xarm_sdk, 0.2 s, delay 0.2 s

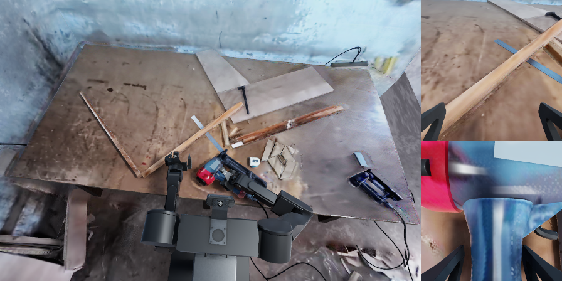R 344 -32 37, 29 51 -81, 87 -49 0, 61. L 436 230 126, 93 1 -36, 2 -100 3, 99. Camera -82 29 1271, 48 3 -88, 9 -100 2
right.set_servo_cartesian([344.1, -31.7, 37.4, 180.0, -35.6, 60.7])
right.set_gripper_position(519)
left.set_servo_cartesian([435.5, 229.7, 125.8, 175.6, -68.9, 5.0])
left.set_gripper_position(845)

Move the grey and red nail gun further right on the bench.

right.set_servo_cartesian([345.8, -32.7, 37.5, 179.9, -35.7, 60.5])
right.set_gripper_position(45)
